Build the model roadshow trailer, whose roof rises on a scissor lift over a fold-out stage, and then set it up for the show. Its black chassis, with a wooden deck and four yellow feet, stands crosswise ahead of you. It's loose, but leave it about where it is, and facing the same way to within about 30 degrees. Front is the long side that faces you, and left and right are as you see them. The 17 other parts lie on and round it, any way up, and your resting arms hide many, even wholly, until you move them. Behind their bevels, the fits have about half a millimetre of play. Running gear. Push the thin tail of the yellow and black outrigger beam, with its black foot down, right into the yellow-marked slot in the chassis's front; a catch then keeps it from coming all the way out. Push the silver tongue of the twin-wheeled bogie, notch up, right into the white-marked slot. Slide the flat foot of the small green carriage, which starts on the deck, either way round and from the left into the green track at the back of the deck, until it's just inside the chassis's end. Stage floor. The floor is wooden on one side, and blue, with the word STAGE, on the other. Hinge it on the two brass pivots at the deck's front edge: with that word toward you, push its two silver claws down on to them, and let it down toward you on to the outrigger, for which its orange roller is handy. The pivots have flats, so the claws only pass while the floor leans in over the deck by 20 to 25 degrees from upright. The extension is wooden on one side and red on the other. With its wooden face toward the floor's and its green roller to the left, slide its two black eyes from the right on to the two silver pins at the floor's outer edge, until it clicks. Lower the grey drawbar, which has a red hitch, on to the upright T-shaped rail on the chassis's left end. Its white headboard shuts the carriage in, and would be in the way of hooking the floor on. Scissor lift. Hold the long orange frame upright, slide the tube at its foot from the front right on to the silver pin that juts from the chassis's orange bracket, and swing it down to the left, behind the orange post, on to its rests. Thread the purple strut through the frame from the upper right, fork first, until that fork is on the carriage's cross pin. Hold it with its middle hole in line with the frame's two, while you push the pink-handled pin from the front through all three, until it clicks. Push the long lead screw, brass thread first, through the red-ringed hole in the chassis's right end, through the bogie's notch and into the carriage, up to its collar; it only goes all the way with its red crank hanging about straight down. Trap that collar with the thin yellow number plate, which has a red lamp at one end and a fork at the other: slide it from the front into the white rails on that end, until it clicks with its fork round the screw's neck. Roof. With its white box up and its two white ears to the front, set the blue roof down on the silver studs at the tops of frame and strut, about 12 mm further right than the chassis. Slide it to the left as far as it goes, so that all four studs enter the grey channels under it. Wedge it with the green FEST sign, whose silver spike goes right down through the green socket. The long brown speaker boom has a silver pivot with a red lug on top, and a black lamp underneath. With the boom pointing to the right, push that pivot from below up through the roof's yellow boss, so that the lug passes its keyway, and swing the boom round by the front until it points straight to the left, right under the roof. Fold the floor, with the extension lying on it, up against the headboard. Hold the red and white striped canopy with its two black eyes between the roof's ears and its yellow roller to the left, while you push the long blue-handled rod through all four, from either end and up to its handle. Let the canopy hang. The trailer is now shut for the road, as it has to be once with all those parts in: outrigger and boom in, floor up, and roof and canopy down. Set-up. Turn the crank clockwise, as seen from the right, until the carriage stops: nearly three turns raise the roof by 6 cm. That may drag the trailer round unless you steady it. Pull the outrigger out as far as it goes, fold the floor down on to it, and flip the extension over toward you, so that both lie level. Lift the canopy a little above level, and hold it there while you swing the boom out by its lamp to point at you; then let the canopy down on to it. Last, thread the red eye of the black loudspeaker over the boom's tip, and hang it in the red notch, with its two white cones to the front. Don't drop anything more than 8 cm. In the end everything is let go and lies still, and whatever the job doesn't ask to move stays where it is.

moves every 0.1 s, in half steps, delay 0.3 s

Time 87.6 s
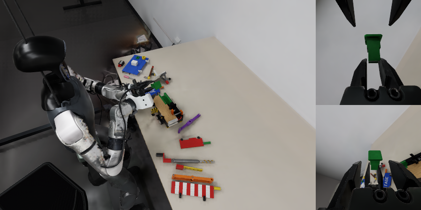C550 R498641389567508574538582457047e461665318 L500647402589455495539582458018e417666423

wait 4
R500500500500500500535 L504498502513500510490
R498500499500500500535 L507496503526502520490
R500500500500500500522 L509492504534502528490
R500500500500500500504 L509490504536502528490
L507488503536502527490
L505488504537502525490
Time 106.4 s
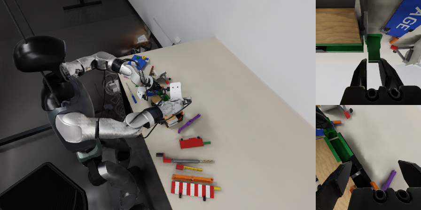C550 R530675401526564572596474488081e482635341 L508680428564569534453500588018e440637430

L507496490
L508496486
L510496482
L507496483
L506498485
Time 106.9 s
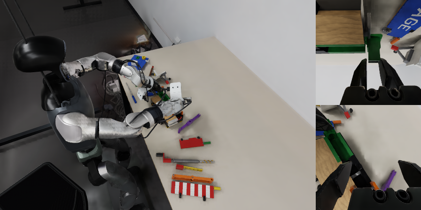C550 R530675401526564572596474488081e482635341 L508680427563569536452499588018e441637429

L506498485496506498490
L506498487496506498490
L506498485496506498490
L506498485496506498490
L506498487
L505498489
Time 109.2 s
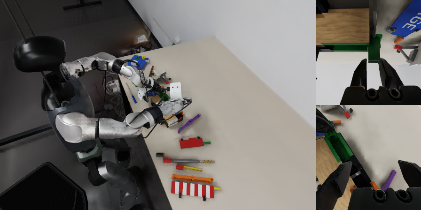C550 R530675401526564572596474488081e482635341 L509680425565569531455503589018e440637430

L491500516503496503490
L493500517504496502490
L492500514504496502490
L494500515506496502490
L494502513503496503490
L496502509
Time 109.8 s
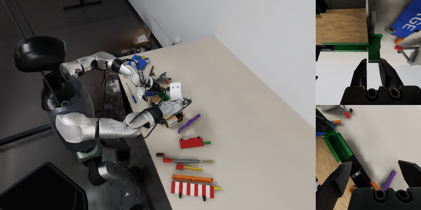C550 R530675401526564572596474488081e482635341 L508680426566569530456503590018e439637430

hold
hold
hold
L499498502501496498490
L497498501503492499490
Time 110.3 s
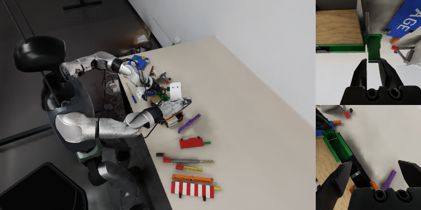C550 R530675401526564572596474488081e482635341 L507680427564570532454501589018e439637431

L497500501503494499490
L497502497
L498502495
L497502497
L499502497
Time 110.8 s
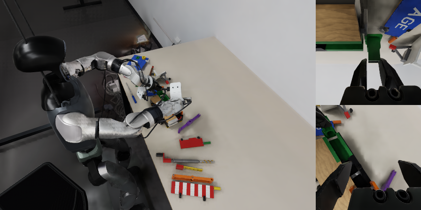C550 R530675401526564572596474488081e482635341 L507680428563569535451500587018e439637431

hold
hold
hold
L499502497
L499502497497502501490
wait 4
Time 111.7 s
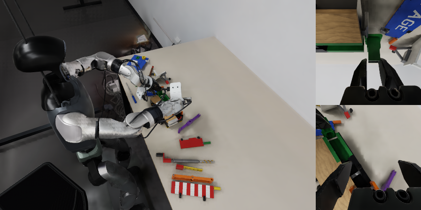C550 R530675401526564572596474488081e482635341 L507680427563569535452500588018e439637431

L502500496
L503500493
L505500489
L507498488
L510498487
L512498483
L508500486
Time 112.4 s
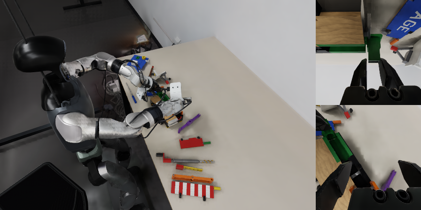C550 R530675401526564572596474488081e482635341 L507680426563569535451500587018e440637430

L503500493
hold
hold
hold
hold
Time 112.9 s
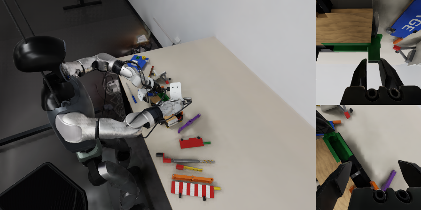C550 R530675401526564572596474488081e482635341 L509680424563569535452500588018e442638428

hold
L504500491
L508500486
L510500482
L509500484501500503490
L508500486
L509502484
L506500487
L502500494
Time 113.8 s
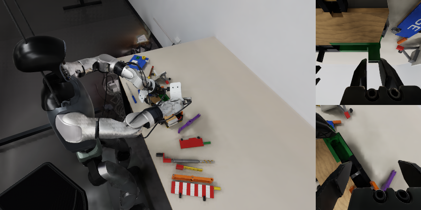C550 R530675401526564572596474488081e482635341 L510680421563570535452500587018e443638427

hold
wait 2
L501500498502500501514
L501500498502500501513
L500500500500500500511
L498502504
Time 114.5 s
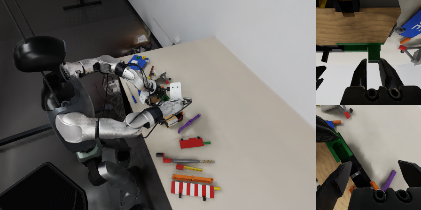C550 R530675401526564572596474488081e482635341 L511680420563570535452500588019e445638425

L498502504
hold
hold
L489490495
L480478491
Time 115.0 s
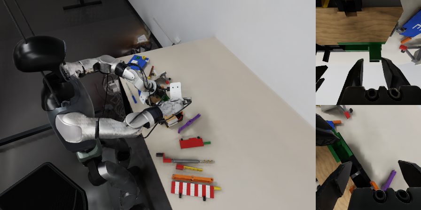C550 R530675401526564572596474488081e482635341 L511680420563570535452500588030e444637426

L473470482
L473466477
L484476482
L493486491
L501492494
L502494496
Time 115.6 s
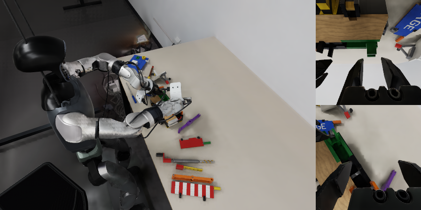C550 R530675401526564572596474488081e482635341 L506675418562570535451499587030e443636428

L503494497
L503494497
L503496499
hold
hold
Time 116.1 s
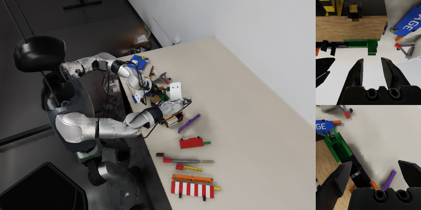C550 R530675401526564572596474488081e482635341 L506674417562570535451499587030e442636428

hold
R521494483506516501460 L497502488485498500500
R538486467513532501460 L491504474470496500500
R548484453519542502468 L489504465457494499500
R544488454518542503487 L490504463453494497500
R539492451519542506500 L490500463453494497500
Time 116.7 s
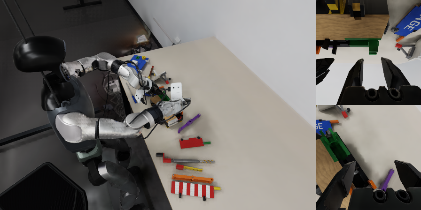C550 R534673398533562571594473480048e482636339 L506674416562572531450506587030e442637429

R539494445518546508500 L492498464453492497500
R533498438518546508500 L494492465451492496500
R529500434516544509500 L495490467451492496500
R525506426513544510500 L494488473453490497500
R521508426515544511500 L494484473454490495500
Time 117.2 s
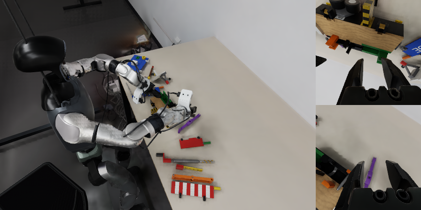C550 R545672383557555562580480444036e482638329 L503675408562578506445538575030e438640431

R516514422512544512500 L497480477454488495500
R510516422512544512500 L497478481457488494500
R506510446509530508500 L499482487469492495500
R502512444507528509500 L498482490469492495500
R500516435506532511500 L498482490467492496500
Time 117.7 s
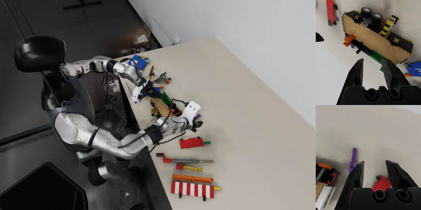C550 R549675366570555545559490420036e480640321 L503672404565575486441560554030e434643432

R499516436507530509500 L497484492471492496500
R494514439507528509500 L499482493471490496500
R493516431504530511500 L498482495469490495500
R494516432504530511500 L499482497471490496500
R490518432504528511500 L498482499471490496500
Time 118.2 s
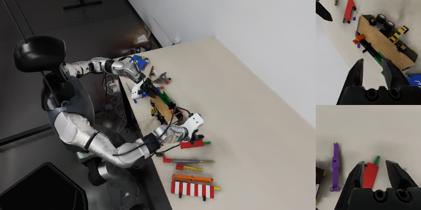C550 R549678353575559530540496409036e477642315 L503668402568569476440572536030e432645433

R487518425504530511500 L499480502471488496500
R486516422502530510500 L498480504471488496500
R484512426502530510500 L499478506472488494500
R481512422502530510500 L499480508472488494500
R480512420502530512500 L499480508472488494500
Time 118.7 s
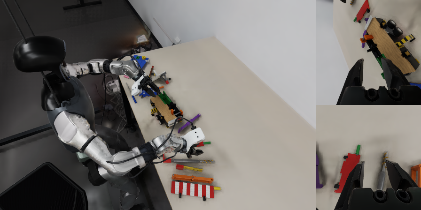C550 R547682337575564514519498402036e474643309 L503665403572561468440579514030e429648434

R479508419502530510500 L498480510472488494500
R477506418500530509500 L497480512471486496500
R475504413500532509500 L496482514473486497500
R484500445501522507500 L499486508482492497500
R492498473501510503500 L498486514477488497500
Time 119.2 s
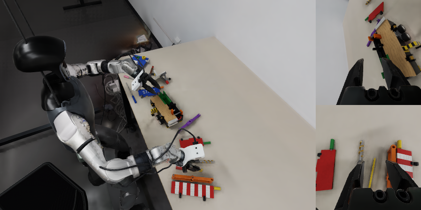C550 R543685321572570498499498400036e471643304 L503661405577553465442581493030e426650434

R496502489 L497482523469482495500
R497500492 L493480532462478497500
R498500490 L494474534461476494500
R498500490 L492476538461476494500
R497502492 L491480540461474494500
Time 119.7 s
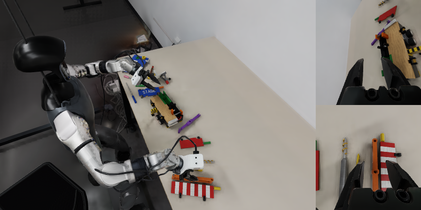C550 R541685315570571493491499400036e469642301 L502658410583543465446579470030e422653434

R497502497 L489482541461474494500
L487484545463474495500
L484486547463474495500
L483488549464472497500
L479492548464472497500
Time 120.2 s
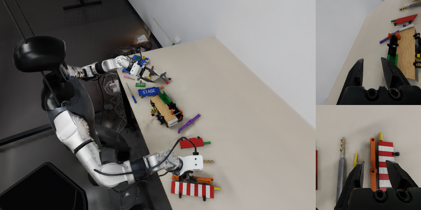C550 R540685314570571492491499400036e468642301 L501654419591531473459567439030e417656433

L477496549466472498500e481524483
L472500549465472500500
L469502552465470500500
L464506552467470501500
L461508549467470501500
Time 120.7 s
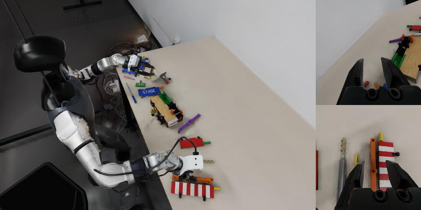C550 R540685314570571492491499400036e468642301 L496652432597523488479545414030e412661430

L457510544468470504500
L453514543467470505500
L449518537469472506500
L451518529473476508500
L458516517480482506500
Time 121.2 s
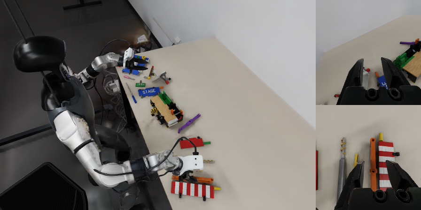C550 R540685314570571492491499400036e468642301 L488653443597523505499524403030e409664427

Re500510504 L465512506484486506500
Re500510504 L470514500486490507500
L473514497491494507500
L477514497492496508500
L481514494493496506500
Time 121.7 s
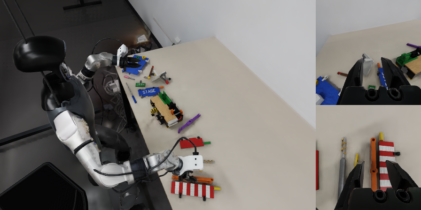C550 R540685314570571493490500400036e468642301 L480655448595527516515507401030e406667425

L483512493493496506500
L482514492493498506500
L481514494494498508500
L488512493497500507500
L496512489
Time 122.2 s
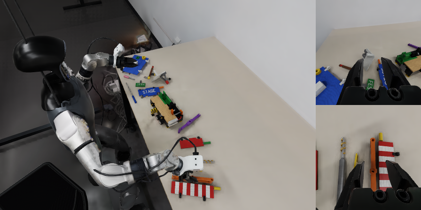C550 R540685314570571492491499400036e468643301 L475656450593530520520501402030e405667424

L500510489
L500508489
L500508489
L500510489
L500508491
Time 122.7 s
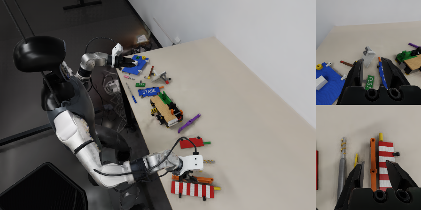C550 R540685314570571493491499400036e468643301 L474656450593532521522500402030e405667424

L501506494
hold
hold
hold
hold
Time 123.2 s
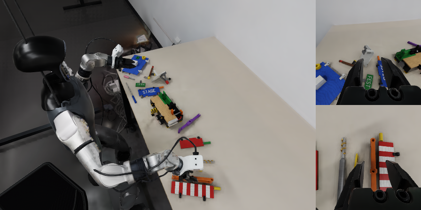C550 R540685314570571493491499400036e468643301 L474657448592533519520501402030e405667424

R509514500501502503500
R515526500502502505500
R512526497
R514522493
R515518496
R518514499
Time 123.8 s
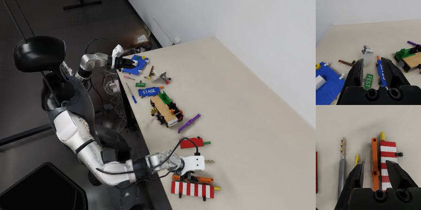C550 R542688314568573493489500401036e470644303 L474657448592533519520501402030e405667424

R515512496
R512508498
R511506500
R511508500
R515508500
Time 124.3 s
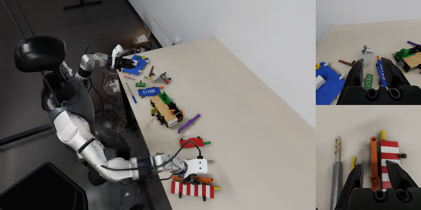C550 R545692313568573492489500401036e472645307 L474657448592533519520501402030e405667424

R512506498
R507502499
hold
R505498504
R505496504
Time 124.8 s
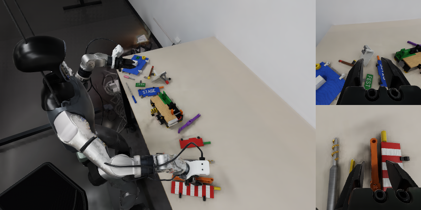C550 R546694313567573492489500401036e474645309 L474657448592533519520501402030e405667424

R505496504
R503496503
hold
hold
R500498500500500500463
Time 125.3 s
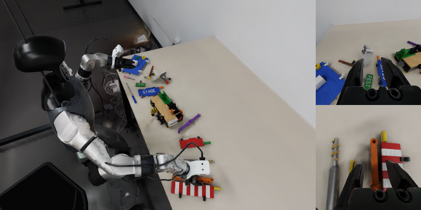C550 R547694313568573492489499401036e474645309 L474657448592533519520501402030e405667424

R500500500500500500463
R500500500500500500477
R500500500500500500490
R500500500500500500490
R500500500500500500490
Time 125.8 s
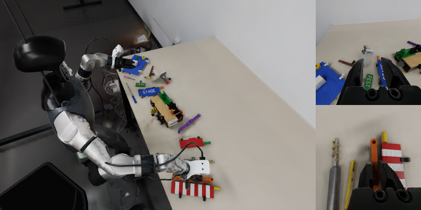C550 R547693313568573492490499401010e474644309 L474657448592533519520501402030e405667424

R500472500
R500444500
R499450502
R499476506
R498496506
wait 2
